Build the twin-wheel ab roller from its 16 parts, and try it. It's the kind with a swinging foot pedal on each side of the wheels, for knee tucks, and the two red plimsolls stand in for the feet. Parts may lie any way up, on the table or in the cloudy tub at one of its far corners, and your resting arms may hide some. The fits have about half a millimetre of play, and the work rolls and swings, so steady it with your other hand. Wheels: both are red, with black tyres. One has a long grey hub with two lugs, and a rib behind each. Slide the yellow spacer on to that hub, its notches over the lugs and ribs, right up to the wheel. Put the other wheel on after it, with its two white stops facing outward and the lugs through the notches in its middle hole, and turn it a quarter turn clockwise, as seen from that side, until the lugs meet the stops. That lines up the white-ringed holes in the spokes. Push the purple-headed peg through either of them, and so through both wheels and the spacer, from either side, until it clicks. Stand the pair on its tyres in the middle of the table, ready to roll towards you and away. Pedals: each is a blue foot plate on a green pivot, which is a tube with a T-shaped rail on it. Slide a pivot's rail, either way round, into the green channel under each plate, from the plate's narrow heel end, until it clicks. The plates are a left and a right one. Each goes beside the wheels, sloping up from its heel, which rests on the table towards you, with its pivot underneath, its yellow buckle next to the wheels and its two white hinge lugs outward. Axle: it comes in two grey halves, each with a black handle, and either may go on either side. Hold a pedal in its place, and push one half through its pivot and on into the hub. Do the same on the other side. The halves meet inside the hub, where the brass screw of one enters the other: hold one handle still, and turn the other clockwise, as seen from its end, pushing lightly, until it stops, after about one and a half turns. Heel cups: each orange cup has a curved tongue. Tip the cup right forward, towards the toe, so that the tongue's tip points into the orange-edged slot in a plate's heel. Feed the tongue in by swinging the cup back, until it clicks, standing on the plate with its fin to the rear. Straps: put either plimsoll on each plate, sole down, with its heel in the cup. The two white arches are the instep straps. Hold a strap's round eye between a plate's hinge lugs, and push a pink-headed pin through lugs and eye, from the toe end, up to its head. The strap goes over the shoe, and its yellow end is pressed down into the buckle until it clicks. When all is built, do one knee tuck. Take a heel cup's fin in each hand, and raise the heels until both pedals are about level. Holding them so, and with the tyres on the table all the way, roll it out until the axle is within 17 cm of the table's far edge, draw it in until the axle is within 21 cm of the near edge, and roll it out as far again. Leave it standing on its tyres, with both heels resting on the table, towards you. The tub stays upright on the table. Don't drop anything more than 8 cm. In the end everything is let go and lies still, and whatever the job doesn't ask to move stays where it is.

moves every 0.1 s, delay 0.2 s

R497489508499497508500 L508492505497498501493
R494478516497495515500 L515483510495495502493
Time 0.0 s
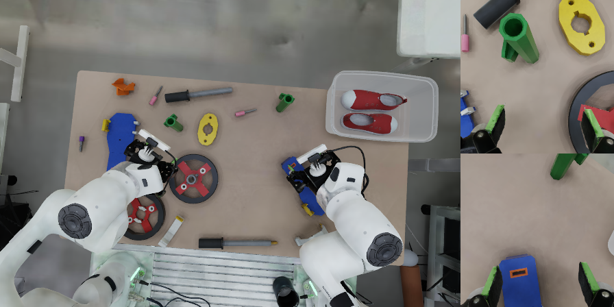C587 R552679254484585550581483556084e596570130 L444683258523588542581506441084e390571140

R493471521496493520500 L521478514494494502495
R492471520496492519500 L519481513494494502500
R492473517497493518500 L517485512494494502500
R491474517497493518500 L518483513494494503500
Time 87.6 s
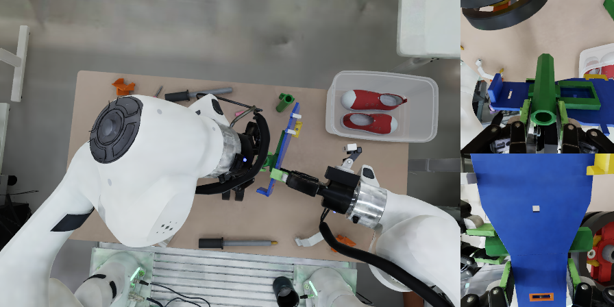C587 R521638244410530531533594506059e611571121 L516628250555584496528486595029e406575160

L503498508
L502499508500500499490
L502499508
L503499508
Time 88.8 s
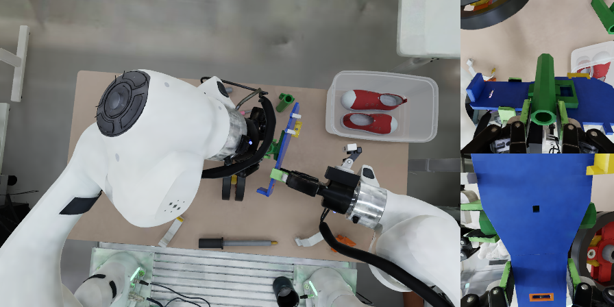C587 R521638244410530531533594505059e611571121 L518626258555583498527484595029e410577165

L502499508
L503499508
L503499508
L502499508
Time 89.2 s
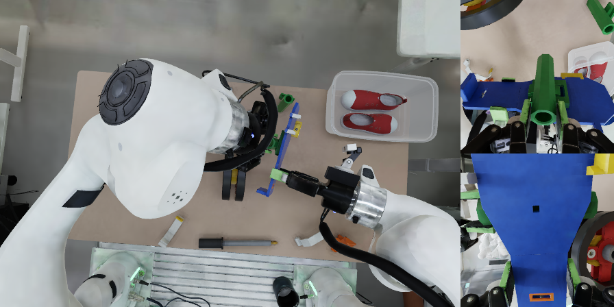C587 R521638244410530531533594506059e611571121 L518626260555583498527484595029e411578167

L502499505
L501500504
L501500503
L501500503
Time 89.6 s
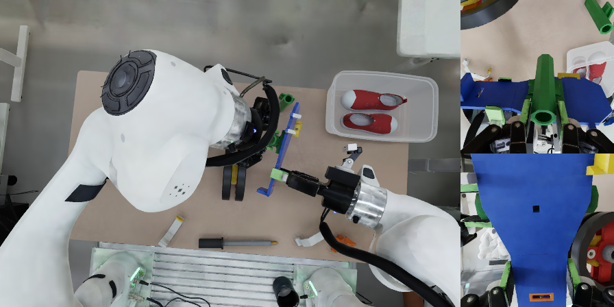C587 R522638244410530531533594506059e611571121 L519626262555583497528485595029e412579168

L501500503
L500500503
L500500503
L500500503
L500500503
L500500503501499499514
L500500503501499499512
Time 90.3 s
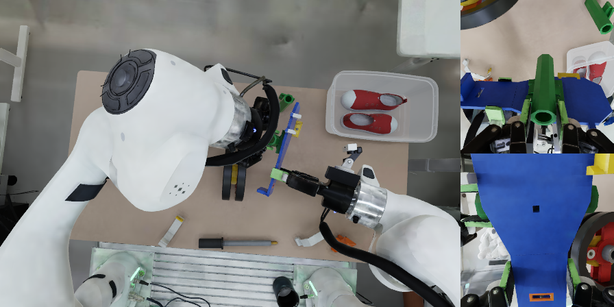C587 R522638244410530531533594505059e611571121 L519626262555583497528485595029e412579168

L500500503501500499512
L500500499500501500506
R502499502
R502499502
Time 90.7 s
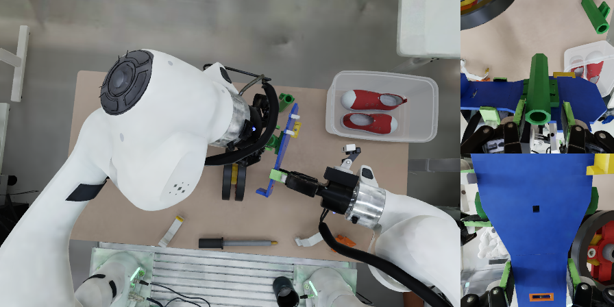C587 R521638244410530531533594505059e611571121 L519626263556583498527484595041e412579168

R501499502
hold
hold
hold
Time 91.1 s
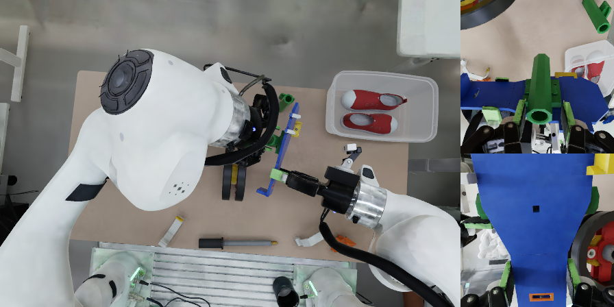C587 R521638244410530531533594506059e611571121 L519626262556583498528484595041e412579168

hold
L495493499
L489486499
L481475499499500501511
L478470500499500501511
L487481500500500501509
L496496500
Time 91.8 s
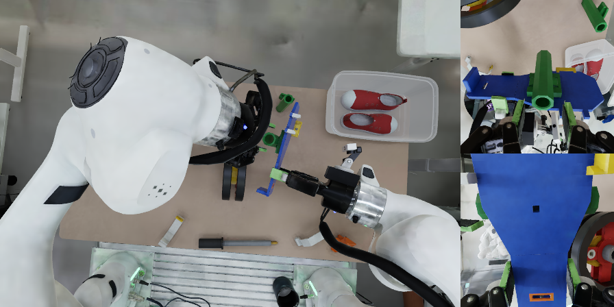C587 R521638244410530531533594506059e611571121 L513617262556583497528485595052e410578167

L502504499
hold
hold
hold
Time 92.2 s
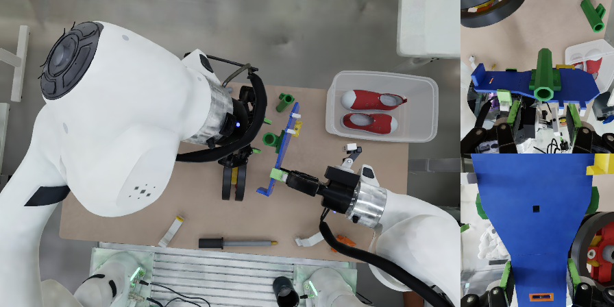C587 R521638244410530531533594505059e611571121 L512616262555583497528485595052e409578167

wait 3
L500500500511517499500
L500500500523535499500
L500500501525539498500
L500500502525538498500
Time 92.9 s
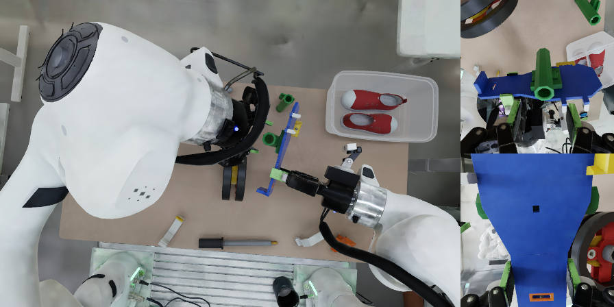C587 R521638244410530531533594505059e611571121 L512616262555583497551469580052e409577167

L500501502525538498500
L501501501526539498500
R496498503501501497490 L488508506518526498500
R491497507501502494490 L475515512509512499500
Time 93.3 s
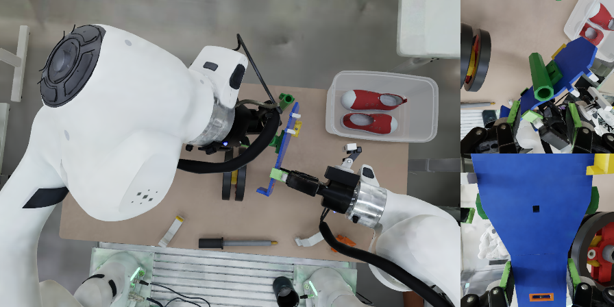C587 R521638244410530531533594505059e610571121 L512616262555583497582447521052e408577166

R487496509501502491490 L469519514507509499500
R488496509501502491490 L474517512508510498500
R490495510501502492490 L475518511508510498500
R490496509501502492490 L473518512508509499500
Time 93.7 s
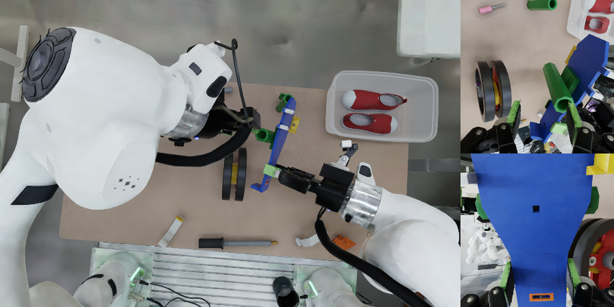C587 R517637248414538534543590507059e608571122 L501622267555583499583445499052e405576165

R489497509501502492490 L474517513508509499500
R489496509501502492490 L475516512508510498500
R490495509501502492490 L474517512507510498500
R490496509501503492490 L473518513507509499500
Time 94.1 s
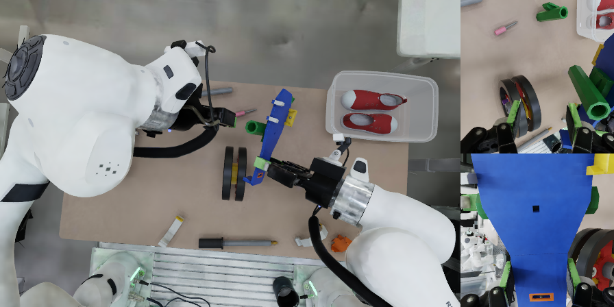C587 R512635251420547538553584508059e604570124 L489630272556583501581445480052e402575163

R490497508501503491490 L475518513508510499500
R490497507501502491490 L477518512508510498500
R490496507501502492490 L477518512508510498500
R490497507502503492490 L477519513508510498500
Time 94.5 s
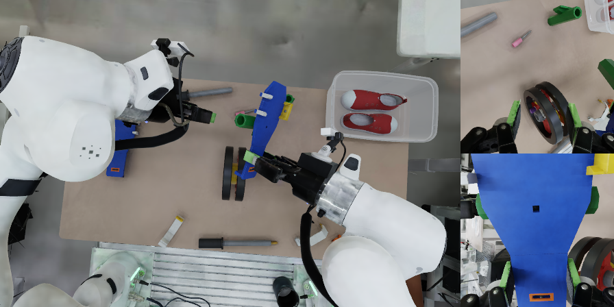C587 R507633255427555541563577508059e600570127 L478638278557582502577448462052e400575163

R490498506502503492490 L479519512508509498500
R489498504501503492490 L480521514508509499500
R491499503501503491490 L481522514508510499500
R491499503501503492490 L483520514507509499500
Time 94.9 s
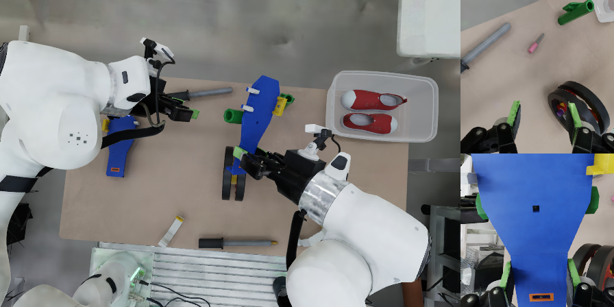C587 R503632257435561545571570508059e596569128 L468646283558581504569453446052e399575165

R489501500502503492490 L483522514508509498500
R490501499502503491490 L484523514509511498500
R490501498501503492490 L485523513508509498500
R490501497501503492490 L486523514508509499500
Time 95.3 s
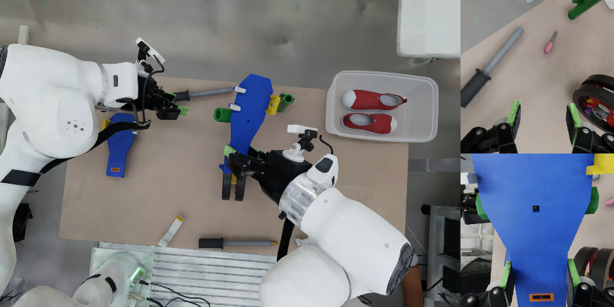C587 R498632257444567549579560507059e592570128 L460656288560580505559460430052e399576169

R490503497502503491490 L487524514509511499500
R490503496502503492490 L488523513507509498500
R489504493502502492490 L488524514507509498500
R490505492502503491490 L489524514509510499500
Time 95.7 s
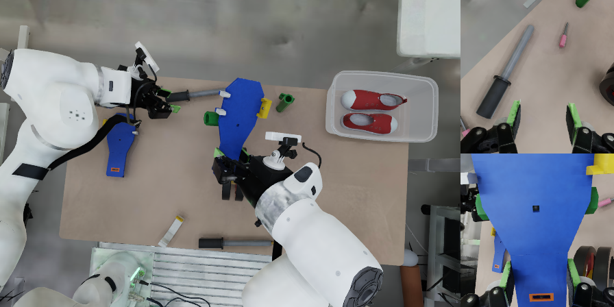C587 R493633254454572552586551506059e588570128 L453667293561579505549468419052e400579174

R489505492501503492490 L490524514508509499500
R489505490502503492490 L490525515508509498500
R490506489502503491490 L490524515509511498500
R489507488502503492490 L489523513507509498500
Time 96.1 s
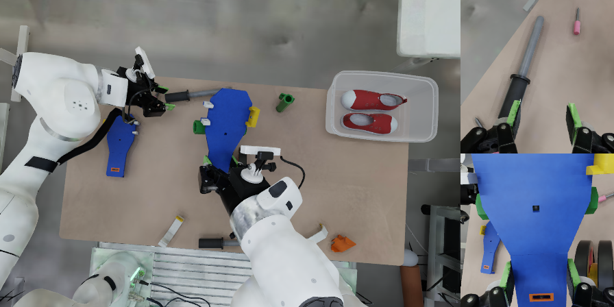C587 R488635250464575555591541505059e585570126 L448677298563578506536478409052e401582181

R490507487502503492490 L490524514507509498500
R491507487502503491490 L490524515509511498500
R490507486502503492490 L490524514508509498500
R487508483502504491490 L495512508503504499500
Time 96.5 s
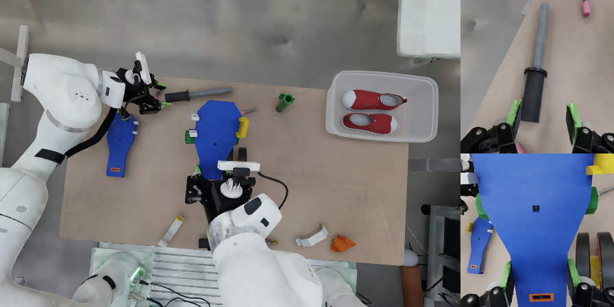C587 R483639244475578558596529503059e582571126 L443688303565576506521490403052e401587188

R486511481503504489490 L502499503
R482511478503504489490 L503496501
R486508484503503491490
R491507490502503493490
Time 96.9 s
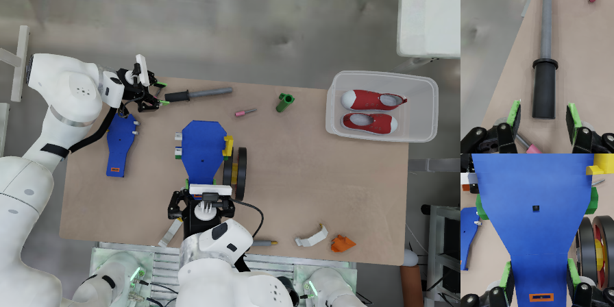C587 R476643234488578561599515500059e579571126 L442691305565576506518492402052e401589191

R495504496501502496490
R497502496501501496490
R497502495502501496490e496501505
R495504493502502496490
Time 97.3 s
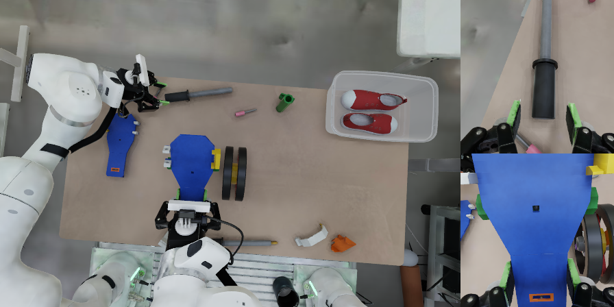C587 R473644230495578562600508498059e577571130 L442691305565576506518492402052e401589191

R496503495502502497490
R497502498501501497490
R498502498501501497490
R498502496501502497490
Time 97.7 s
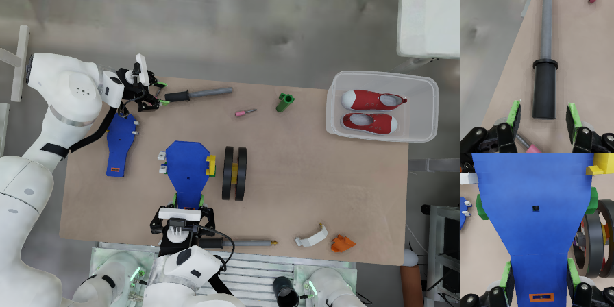C587 R471646227500578563600503497059e577572134 L442691305565575506517492402052e401589192

R497502496501501497490
R498500499
hold
R502499501
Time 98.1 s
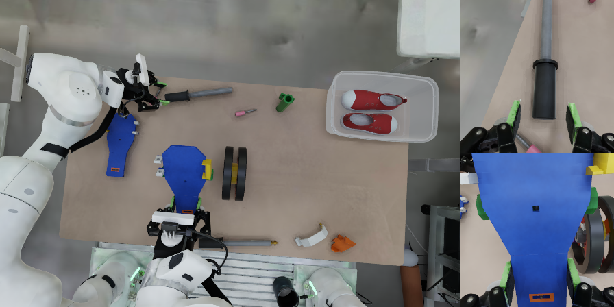C587 R470647225503577563600500496059e576572138 L442691305565575506517492402052e401589192

R502500501
R502500501
hold
hold
hold
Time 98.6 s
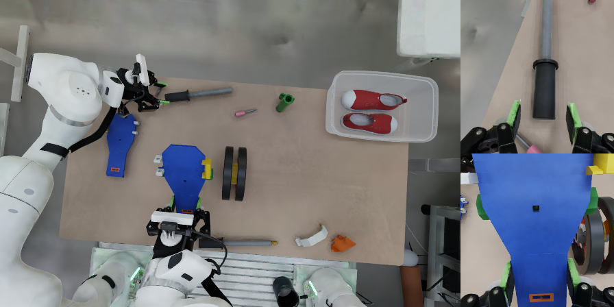C587 R470647226503577564600500496059e576572138 L442691305565575506517492402052e401590192

hold
L506508500
L513515500500499500500
L515517502
L513513502
L509509502
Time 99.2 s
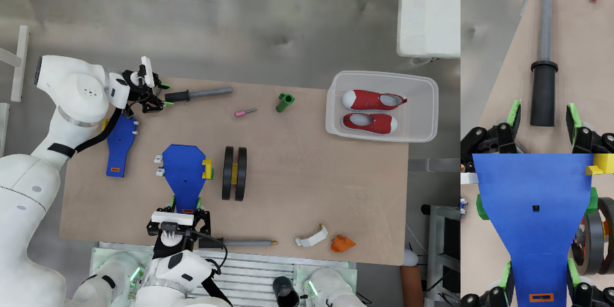C587 R470647226503577564600500496059e576572138 L446696305565576506518492402052e402591193

L509510502
L506507501500499499460
L502502501500499499460
L498498501500500500460
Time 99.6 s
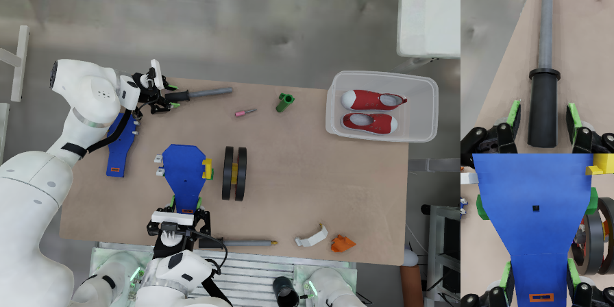C587 R470647226503577564600500496059e576572138 L450700305566575506518491402050e403593195

L500498500500500500460
L501499499500500500467
L500500499500500500467
L500500500500500500467
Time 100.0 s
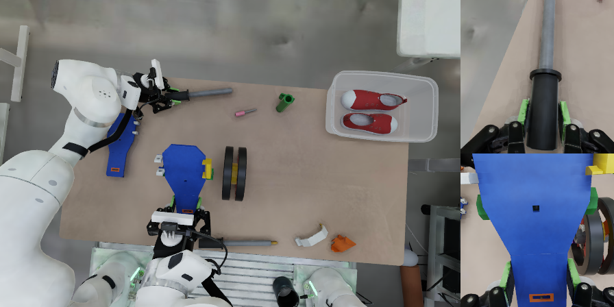C587 R470647226503577564600500496059e576572138 L449699306566575506518491402033e403593195

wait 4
L500490500
L500481500
L500462499
L499451498
L499444498
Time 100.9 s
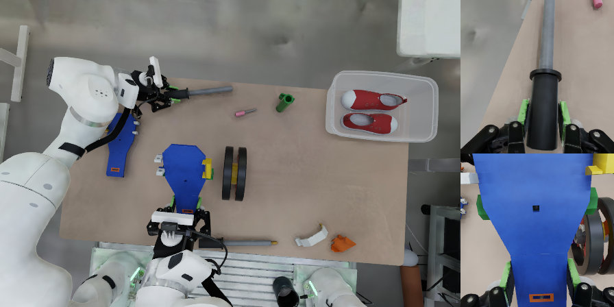C587 R470647226503577564600500496059e576572138 L449692306566575506518492402033e402590192

L499447498
L499473500
L500495500
L500508500
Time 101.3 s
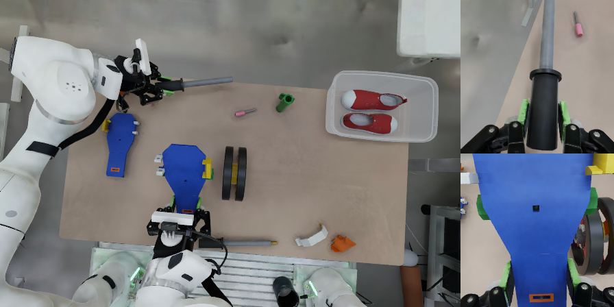C587 R470647226503577564600500496059e576572138 L449670305566575506518492402033e400585186

L500502501
hold
hold
hold
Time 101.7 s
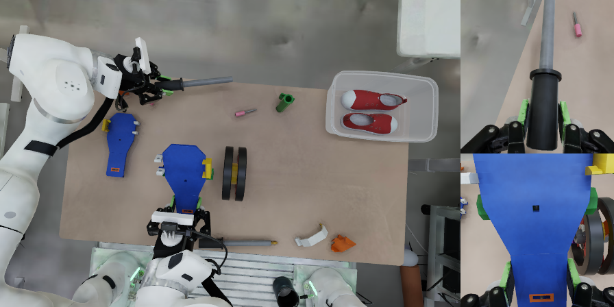C587 R470647226503577564600500496059e576572138 L449672305566575506518492402033e400585186

hold
L491503488500501500490
L482506477500502499490
L477505470501503499490
L479503472501503499490
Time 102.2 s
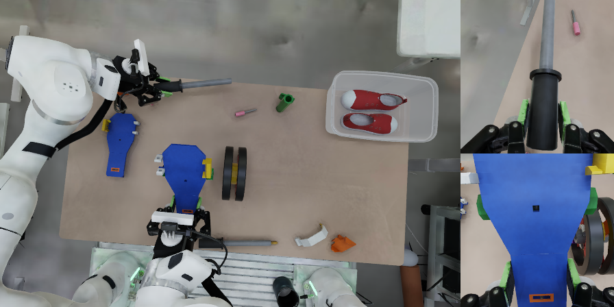C587 R470647226503577564600500496059e576572138 L446673301566575504517491402033e399584184

L481505473501503499490
L480506473
L479505473501502499490
L480504472501503499490
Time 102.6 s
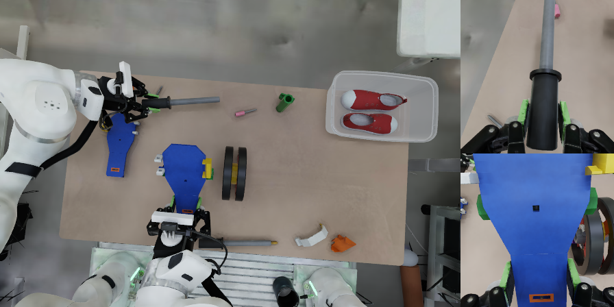C587 R470647226503577564600500496059e576572138 L437676290567574503513492401033e395579176

L480505473501503499490
R500508500 L479505473501503499490
R500516500 L480505472501503499490
R499521500 L480505473501503499490
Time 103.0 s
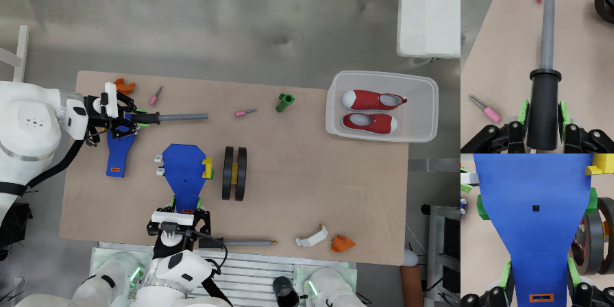C587 R470648226503577564600499495059e576572139 L429677278569573501508494401033e392576169

R499520501 L479505473502503499490
R499519500 L479505472502503499490
R499519500 L480505472501503499490
R499520501 L480505473501503499490
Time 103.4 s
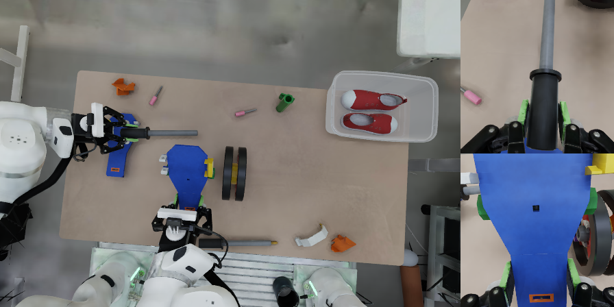C587 R470656226503577564600499495059e576573144 L420680267570572500504496400033e388574162

R499520501 L479505473501503499490
R499520500 L479505473501503499490
R499519500 L480504472502503499490
R499519501 L480504473502503499490
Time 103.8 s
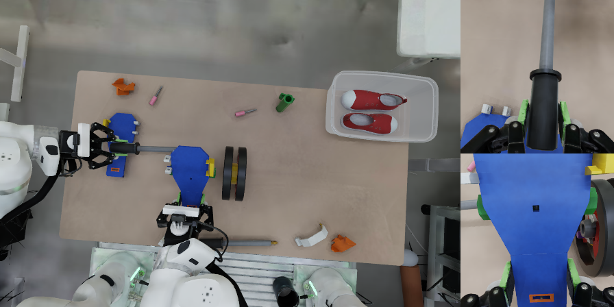C587 R470665226503577564600500496059e576574150 L411682255571570498499497400033e386572155

R499520500 L480505472501503498490
R500523500 L488503485
R500527500 L497500497
R500528501 L503500502
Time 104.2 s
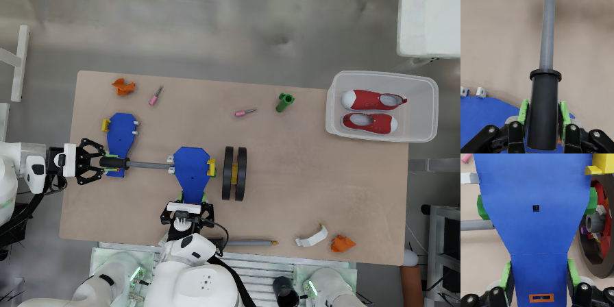C587 R470673226503577564600500496059e575577156 L404684245573569496496499400033e384572150

R499523501
R499517501
R499509500
R500509500e494502501
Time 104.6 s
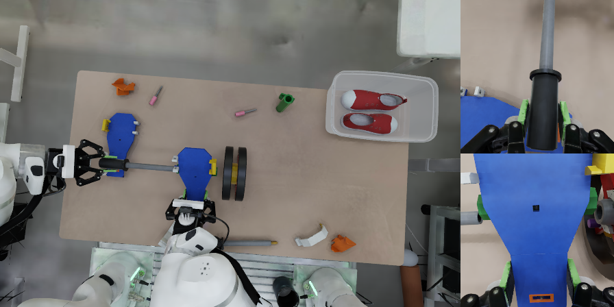C587 R470683226503577564600500496059e574579161 L405684246572569496496499400033e384572150

R500509500e494502500
R499510499
R500508500
R500509501
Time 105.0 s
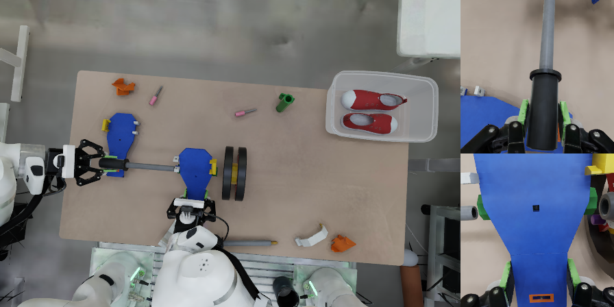C587 R470686226503577564600500496059e572580163 L405684246572569496496499400033e384572150

R499509500
R499509499
R500506500
R500503500
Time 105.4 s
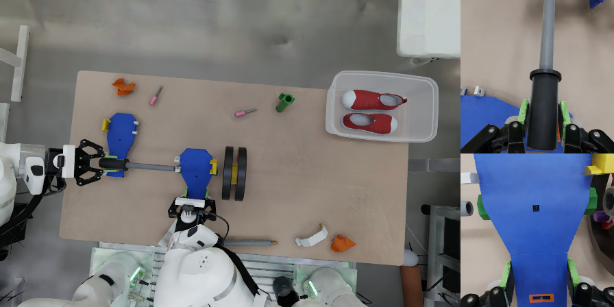C587 R470689226503577564600500496059e572581164 L405684246572569496496499400033e384572150

hold
hold
hold
hold
hold
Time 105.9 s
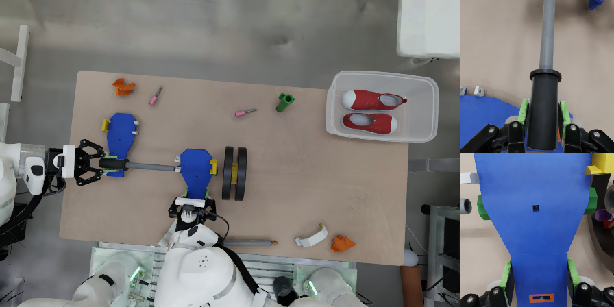C587 R470690226503577564600500496059e571581165 L405684246572569496496499400033e384572150

hold
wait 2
L503501500
L505502500
L507503499
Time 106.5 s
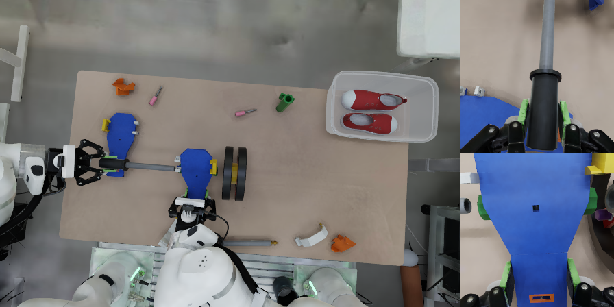C587 R470690226503577564600500496059e571582165 L405684246572569496496499400033e384572150

L506503499
L506503499
L507503499500500499490
L505502499
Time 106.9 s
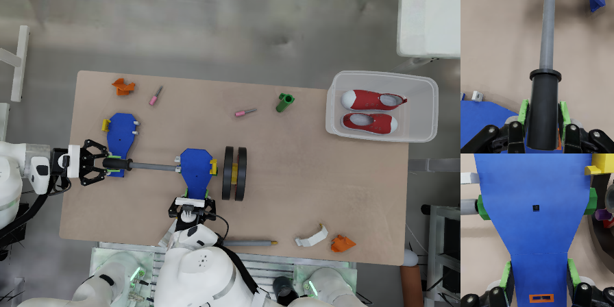C587 R470690226503577564600500496059e571582165 L408685246572569496496499400033e384572150

L504501499
L505500499
L508500499
L508499499
